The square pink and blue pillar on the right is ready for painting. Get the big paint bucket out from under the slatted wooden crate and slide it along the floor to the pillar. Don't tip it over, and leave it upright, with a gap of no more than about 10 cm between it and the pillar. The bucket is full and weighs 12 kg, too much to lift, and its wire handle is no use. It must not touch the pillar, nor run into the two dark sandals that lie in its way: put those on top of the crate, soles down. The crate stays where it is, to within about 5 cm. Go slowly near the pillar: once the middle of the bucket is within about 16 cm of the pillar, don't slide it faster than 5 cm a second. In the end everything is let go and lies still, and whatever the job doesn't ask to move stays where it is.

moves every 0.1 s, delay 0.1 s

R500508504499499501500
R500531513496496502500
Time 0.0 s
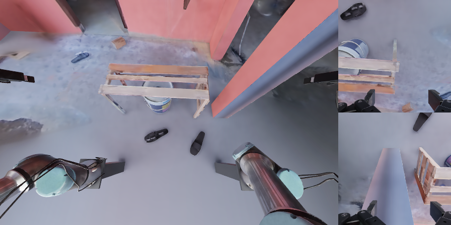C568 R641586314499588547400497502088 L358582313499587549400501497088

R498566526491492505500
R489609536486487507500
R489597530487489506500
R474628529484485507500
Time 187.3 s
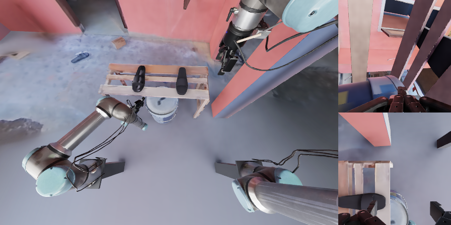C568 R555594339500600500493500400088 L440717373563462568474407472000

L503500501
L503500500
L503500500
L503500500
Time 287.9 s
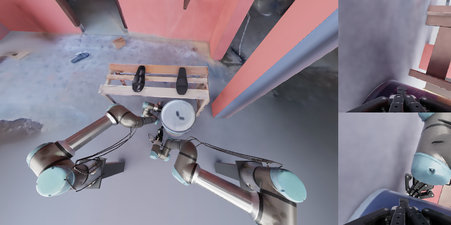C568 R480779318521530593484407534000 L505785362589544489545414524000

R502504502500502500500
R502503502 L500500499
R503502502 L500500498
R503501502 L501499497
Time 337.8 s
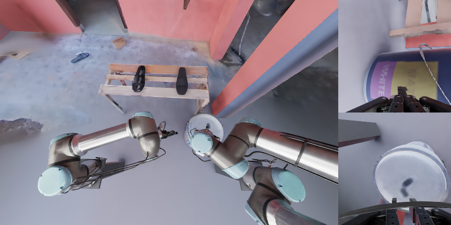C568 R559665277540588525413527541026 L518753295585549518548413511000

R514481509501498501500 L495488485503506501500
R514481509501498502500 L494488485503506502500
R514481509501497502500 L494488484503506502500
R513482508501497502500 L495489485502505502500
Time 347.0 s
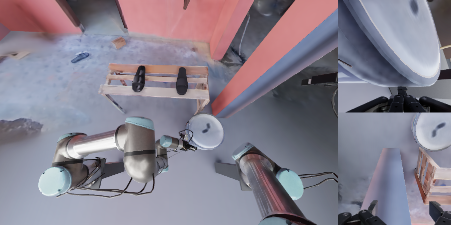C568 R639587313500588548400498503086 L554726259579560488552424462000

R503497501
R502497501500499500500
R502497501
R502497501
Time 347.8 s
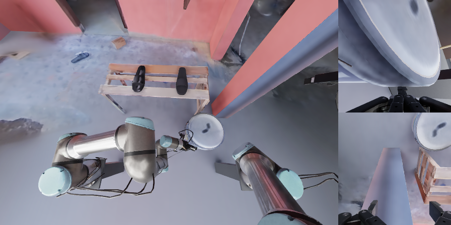C568 R640586313499588548400498502086 L554726259579560488552424462000

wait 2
L501498502
L502496503
L504494505
L505493507
L507491508
L508489509
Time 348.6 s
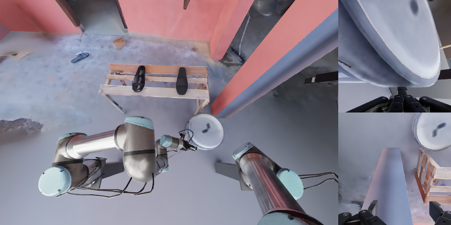C568 R641585313499588548400498502086 L554726259578561488553424462000

L508486511
L509484513
L510483514
L512483513
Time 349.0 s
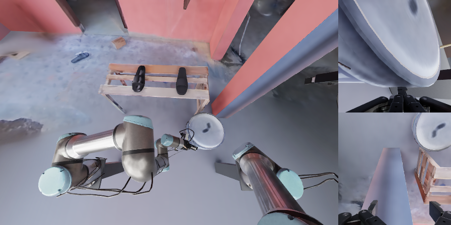C568 R641585313499588548400498502086 L555725260578561487553424462000

L516482513501497498500
L520479515501495498500
L522479513501493497500
L522483509501492498500
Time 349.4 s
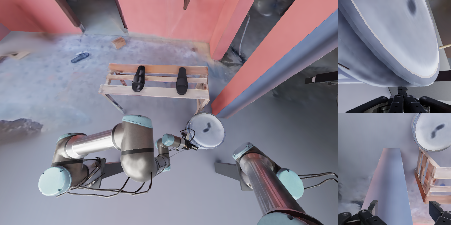C568 R641585313499588548400498502086 L557723261578562488554424463000

L520488504501492498500
L520491500501492498500
L520492500501492498500
L520493499501492498500
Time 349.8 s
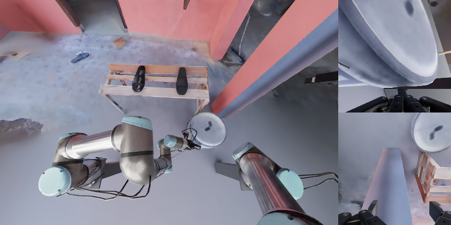C568 R641585313499588548400498502086 L561721261579561492556424466000

L519494499501492499500
L518495499500491499500
L520495499501490499500
L525494501501488499500
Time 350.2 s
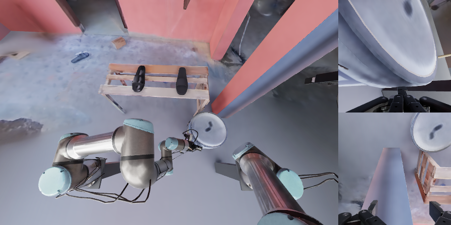C568 R641585313499588548400498502086 L564721259579561496557424469000

L524493502501489498500
L522495502501490499500
L520496502501491499500
L519497502501491499500
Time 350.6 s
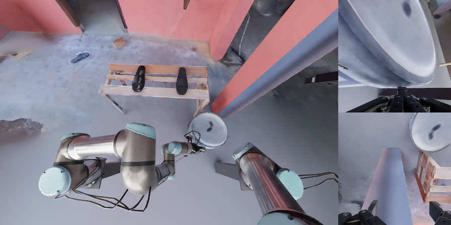C568 R641585313499588548400498502086 L569720258579561502559424473000

L518497502501491499500
L517497503501491499500
L517498503501491499500
L517498503501491499500
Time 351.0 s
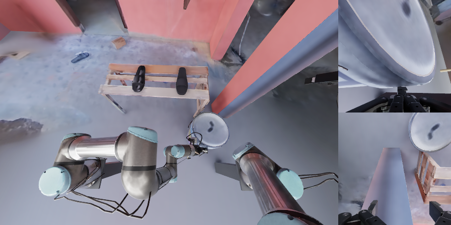C568 R641585313499588548400498502086 L573720257579561507560424476000

L518498504501491499500
L518498504501491499500
L517498505500491499500
L517498505500491500500
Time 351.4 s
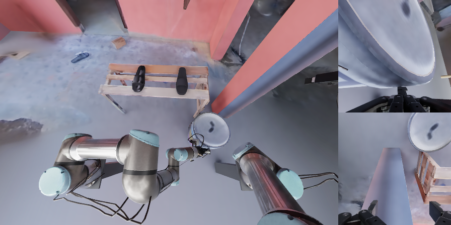C568 R641585313499588548400498502086 L578719256579560512562424480000

L517498505500491500500
L517498506501491500500
L517498506501491500500
L516498507501491499500
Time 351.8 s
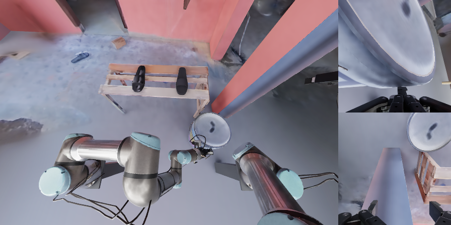C568 R641585313499588548400498502086 L582719256578561517563424484000

L516498507501491499500
L516498507501491499500
L516498508501491500500
L517498508501491500500
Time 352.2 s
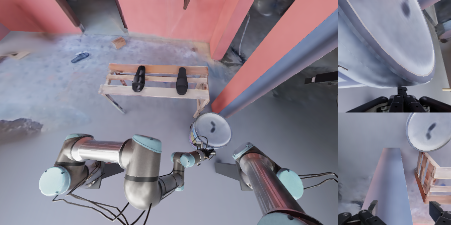C568 R641585313499588548400498502086 L586719256577560521563424488000

L517499508501491500500
L516499508501491500500
L516499509501491500500
L516499509501491500500
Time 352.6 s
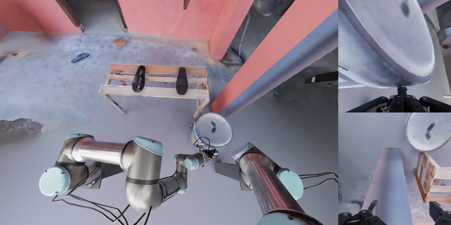C568 R641585313499588548400498502086 L590719256575561527564424492000

L516499510501490500500
L516499510501490500500
L516499510501490500500
L516499511501491499500
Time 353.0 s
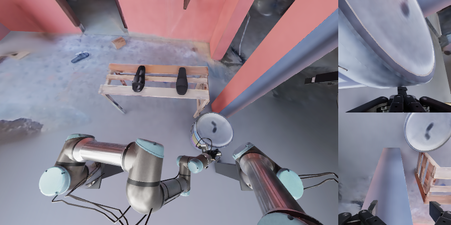C568 R641585313499588548400498502086 L595719256573561532565424497000

L514499511501492499500
L513499511501492499500
L510502508501493500500
L508505504501494500500
